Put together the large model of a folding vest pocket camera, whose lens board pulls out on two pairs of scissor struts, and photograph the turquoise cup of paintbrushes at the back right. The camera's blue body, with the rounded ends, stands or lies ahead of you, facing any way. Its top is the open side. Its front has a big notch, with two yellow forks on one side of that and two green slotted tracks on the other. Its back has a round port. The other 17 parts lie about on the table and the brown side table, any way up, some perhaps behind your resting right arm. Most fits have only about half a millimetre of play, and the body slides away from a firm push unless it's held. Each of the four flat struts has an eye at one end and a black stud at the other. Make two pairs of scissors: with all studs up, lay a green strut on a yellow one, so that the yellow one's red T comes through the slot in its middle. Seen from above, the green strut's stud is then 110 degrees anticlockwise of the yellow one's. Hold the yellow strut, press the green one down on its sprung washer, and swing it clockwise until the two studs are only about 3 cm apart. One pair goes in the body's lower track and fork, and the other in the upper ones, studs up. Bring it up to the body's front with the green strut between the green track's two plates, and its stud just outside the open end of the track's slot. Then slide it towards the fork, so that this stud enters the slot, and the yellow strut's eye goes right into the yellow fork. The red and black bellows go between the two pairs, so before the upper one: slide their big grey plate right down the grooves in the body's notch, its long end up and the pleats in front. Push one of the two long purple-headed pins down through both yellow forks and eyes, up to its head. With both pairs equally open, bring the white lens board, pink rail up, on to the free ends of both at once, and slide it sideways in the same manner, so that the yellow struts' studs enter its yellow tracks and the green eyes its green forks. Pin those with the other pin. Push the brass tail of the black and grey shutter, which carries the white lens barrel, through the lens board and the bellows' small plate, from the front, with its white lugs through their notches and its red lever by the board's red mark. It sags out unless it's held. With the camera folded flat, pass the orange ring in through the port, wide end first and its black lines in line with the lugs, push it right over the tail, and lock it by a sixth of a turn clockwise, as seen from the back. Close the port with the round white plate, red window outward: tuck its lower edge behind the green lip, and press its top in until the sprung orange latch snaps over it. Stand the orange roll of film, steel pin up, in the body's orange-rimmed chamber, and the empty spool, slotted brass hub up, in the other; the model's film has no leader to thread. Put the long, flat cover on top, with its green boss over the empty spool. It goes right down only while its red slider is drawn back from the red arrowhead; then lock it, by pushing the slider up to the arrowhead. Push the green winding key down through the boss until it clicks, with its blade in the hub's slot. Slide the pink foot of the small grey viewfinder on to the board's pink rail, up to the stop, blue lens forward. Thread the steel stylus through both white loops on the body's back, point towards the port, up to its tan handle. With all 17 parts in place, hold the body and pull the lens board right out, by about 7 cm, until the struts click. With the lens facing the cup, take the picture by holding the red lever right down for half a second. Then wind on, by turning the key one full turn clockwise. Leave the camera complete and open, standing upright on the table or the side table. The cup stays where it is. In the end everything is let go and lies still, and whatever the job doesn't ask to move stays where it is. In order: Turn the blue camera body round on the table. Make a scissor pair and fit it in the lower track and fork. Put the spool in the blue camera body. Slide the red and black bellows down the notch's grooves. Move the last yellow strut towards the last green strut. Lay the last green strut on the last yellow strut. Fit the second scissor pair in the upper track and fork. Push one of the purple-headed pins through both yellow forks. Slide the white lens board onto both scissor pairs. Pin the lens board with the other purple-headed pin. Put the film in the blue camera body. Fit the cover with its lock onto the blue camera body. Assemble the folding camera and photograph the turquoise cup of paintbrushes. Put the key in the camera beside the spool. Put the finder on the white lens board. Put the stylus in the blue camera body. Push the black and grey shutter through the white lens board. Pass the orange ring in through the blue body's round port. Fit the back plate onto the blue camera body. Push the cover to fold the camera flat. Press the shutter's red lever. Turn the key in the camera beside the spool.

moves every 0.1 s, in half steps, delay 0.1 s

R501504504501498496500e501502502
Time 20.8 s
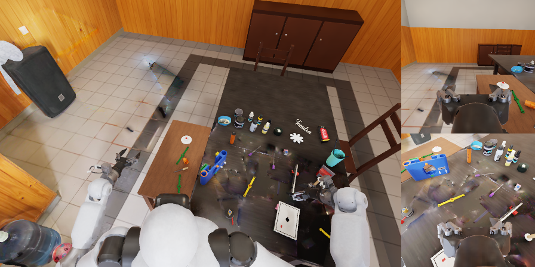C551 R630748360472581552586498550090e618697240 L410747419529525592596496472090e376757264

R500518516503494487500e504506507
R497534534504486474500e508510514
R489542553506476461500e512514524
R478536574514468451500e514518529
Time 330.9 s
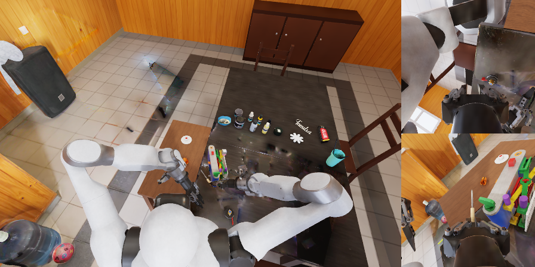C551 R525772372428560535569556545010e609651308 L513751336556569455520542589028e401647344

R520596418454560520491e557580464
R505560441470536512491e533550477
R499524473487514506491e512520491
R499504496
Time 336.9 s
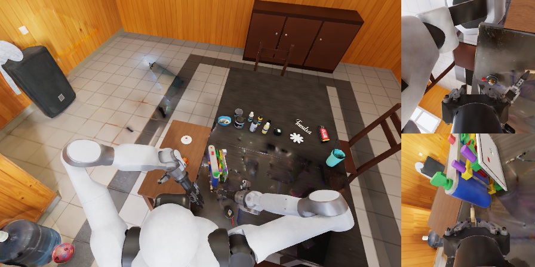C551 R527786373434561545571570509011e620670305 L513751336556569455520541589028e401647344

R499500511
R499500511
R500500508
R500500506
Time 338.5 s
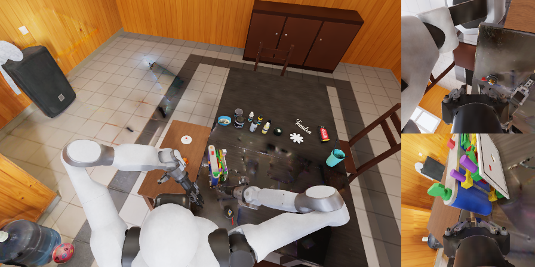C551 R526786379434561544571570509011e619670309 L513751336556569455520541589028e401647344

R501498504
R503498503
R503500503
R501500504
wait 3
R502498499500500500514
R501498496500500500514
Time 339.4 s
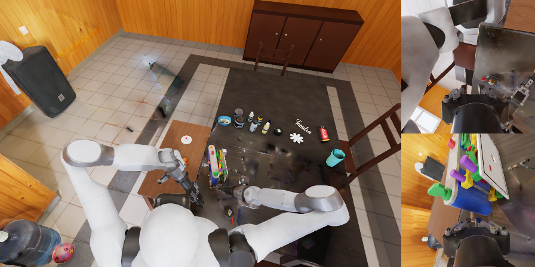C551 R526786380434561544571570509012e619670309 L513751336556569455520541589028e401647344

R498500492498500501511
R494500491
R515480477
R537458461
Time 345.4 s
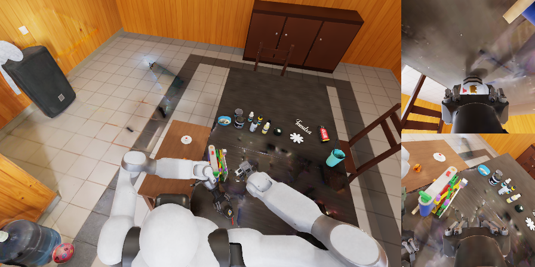C551 R569744388504573568578455544024e609643270 L551789339551571451570499571062e427706367

L505510495
L501506498e499520496
L500504500e497518497
hold
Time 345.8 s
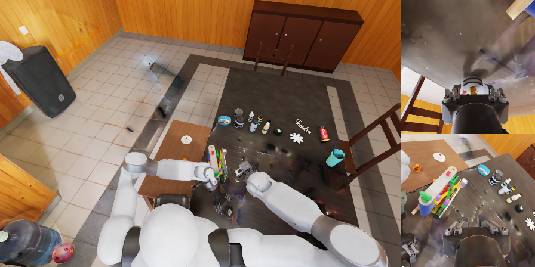C551 R569744388504573568578455544024e609643270 L552790338551571451570499571062e428708367

hold
hold
hold
L499502502500500500460
L498502501500500500460
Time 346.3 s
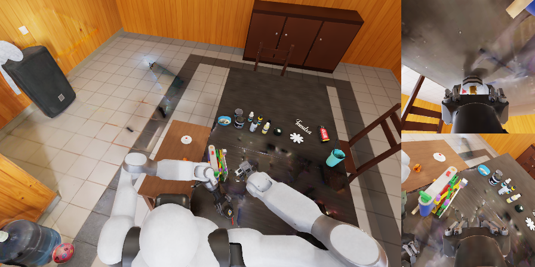C551 R569744388504573568578455544024e609643270 L552790339551571451570499572053e428709367

L498500501500500500460
L500500500500500500460
L499500498500500500460
L499500498500500500460
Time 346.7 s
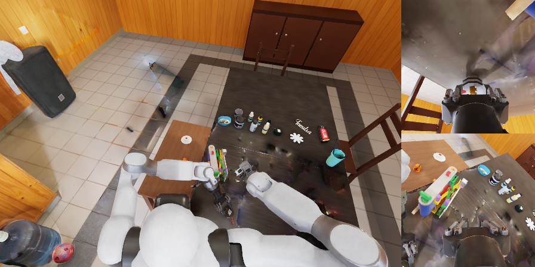C551 R569744388504573568578455544024e609643270 L552790339551571451570499572052e427709367

L500466500
L500430500
L505438503
L504474501
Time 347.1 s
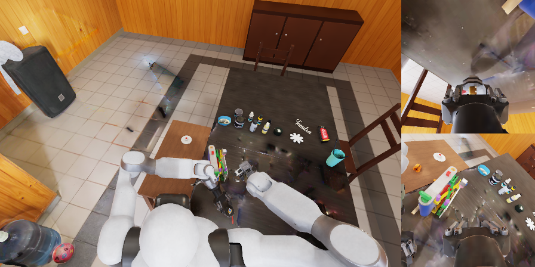C551 R569744388504573568578455544024e609643271 L551783339551571451570499572052e426706367

L501498496
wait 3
R497500503e500498506
R488496516501496504500e499496513
R474490534503492510500e498494523
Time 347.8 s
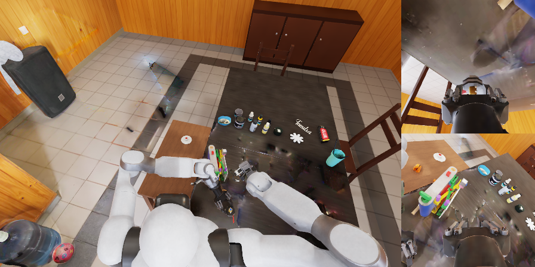C551 R568744389503573568578455545024e609643272 L552781339551571451570499572052e426705367

R461482550504488514500e497492534
R446474562505482517500e495490545
R433466574505476519500e494490555
R418460580506470523500e493492566
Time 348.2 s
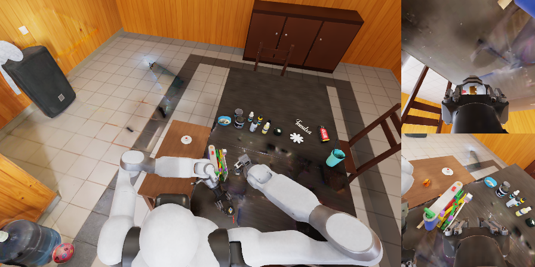C551 R558739399486571569577463553024e608642279 L552781339551571451570499572052e426705367

R405454579507466525500e492496572
R395448573507460525500e492502579
R385442566507454527500e491508585
R382440554509450527500e492516589
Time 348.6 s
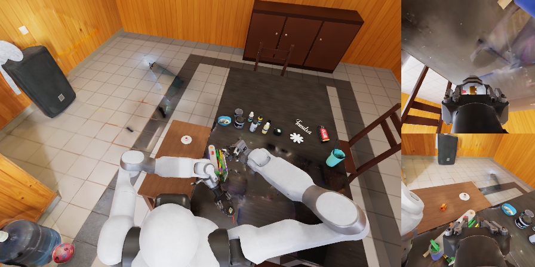C551 R536729413454562564565474572024e606641293 L552781339551571451570499572052e426705367

R384440537509448525500e491522589
R392442520509446525500e491530589
R403446509511444524500e490538587
R423456498511444520500e491546585
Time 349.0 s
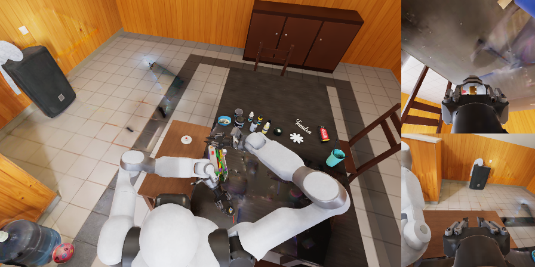C551 R512717417422547542536479591024e604646311 L552781339551571451570499572052e426705367

R441466489513446517500e492550579
R459476486512452515500e492552570
R475490484512456513500e492554564
R489500482513460511500e492554556
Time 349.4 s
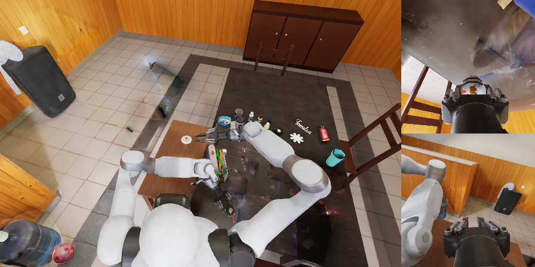C551 R500711412407535511501473596024e603655326 L552781339551571451570499572052e426705367

R500508485513466509500e494552547
R508512490512472505500e496546538
R511514493509478504500e496538530
R509512496507486504500e497528519
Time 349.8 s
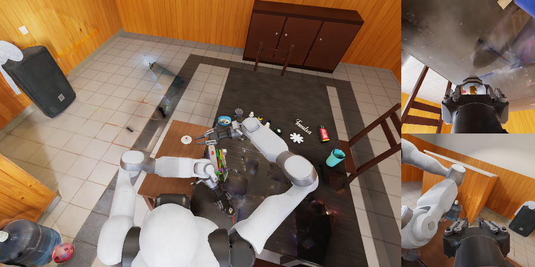C551 R500713408405530490479465591024e601665335 L552781339551571451570499572052e426705367

R506510498503492503500e499518511
R502504499e500508506
hold
hold
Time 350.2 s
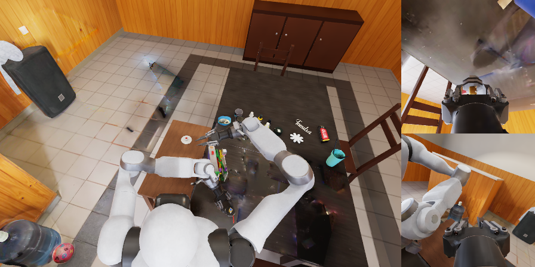C551 R501714408405529486475462589024e601668337 L552781339551571451570499572052e426705367

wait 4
L498486509497500495490e487506497
L492450531491498482490e454526489
L473410569484494465490e413548475
L442388608485490452490e382562459
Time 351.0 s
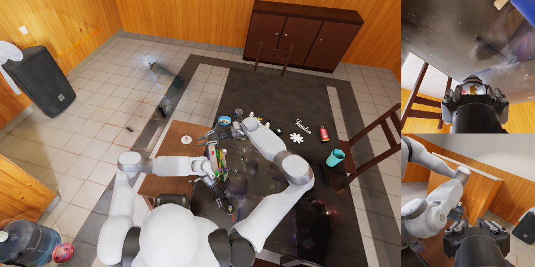C551 R501714408405529486475462589024e601668337 L550774342557563448570496571052e420708365

L399392634491488449490e367566442
L363410640500486452490e369560427
L345440626509484463490e382548422
L358466595512486474490e407534429
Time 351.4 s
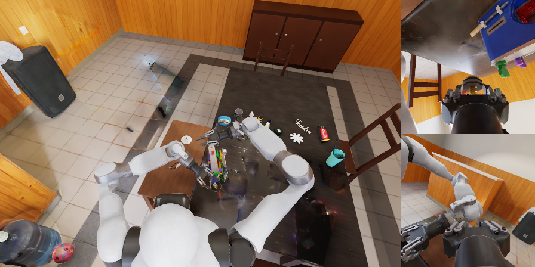C551 R501714408405529486475462589024e601668337 L528754366577538450561476576052e396720355

L404486559509490487490e444520453
L461496525505496495490e478508481
L491498504
hold
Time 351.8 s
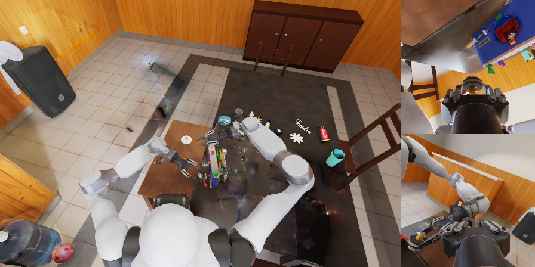C551 R501714408405529486475462589024e601668337 L513751376583534456554467577052e385723346

hold
hold
L489482521507498496490e495496497
L465432571526492483490e485488491
L431372624548486471490e473480484
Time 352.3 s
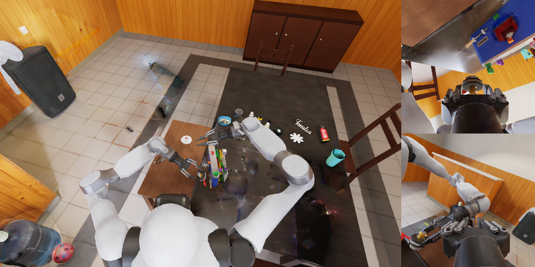C551 R501714408405529486475462589024e601668337 L511748378584533457553462576052e384723346

L401336644560482468490e466474482
L396340625557480473490e470476481
L424390580539486482490e478484487
L466452534517494493490e493492496
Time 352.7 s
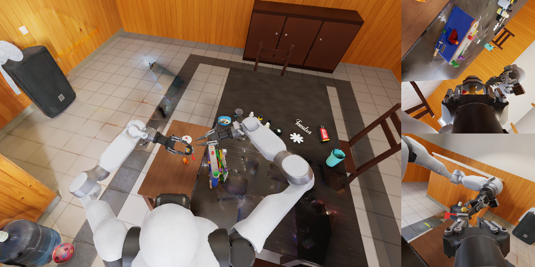C551 R501714408405529486475462589024e601668337 L494719402594527478535428560052e379719343

L494492508
L499500502
hold
hold
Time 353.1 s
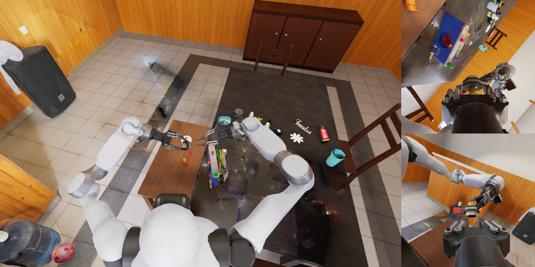C551 R501714408405529486475462589024e601668337 L491716404594527481533425557052e378718342

R492504500500502500524
R483506498500502500524
R480508493499500498517
R481506492
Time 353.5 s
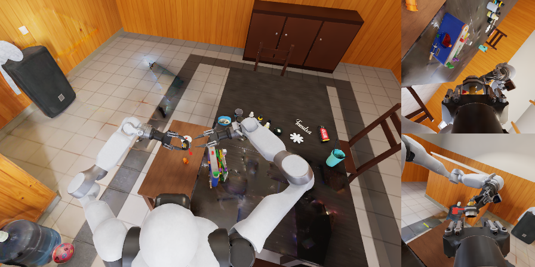C551 R499715408405529487476462589045e601668337 L491716404594527481533425557052e378718342

R484506494e507516502
R486508495e509522502
R489504497496500501500
R489504497
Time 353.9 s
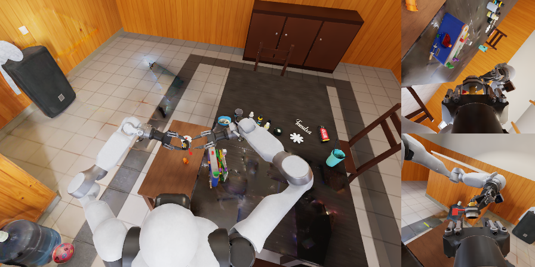C551 R496716407405529486476463589047e601670338 L491716404594527481533425557052e378718342

R489504497
R489504499
R491506496
R491506496e508514498
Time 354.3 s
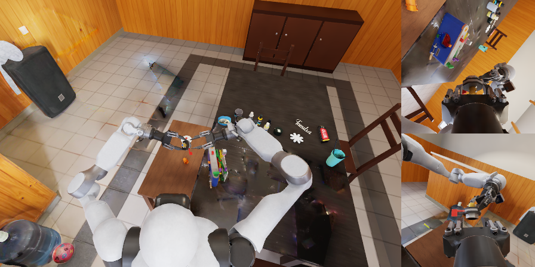C551 R494716407405529486476463590047e601671339 L491716404594527481533425557052e378718342

R491504496e508516500
R491502498
R491502498
R491504498
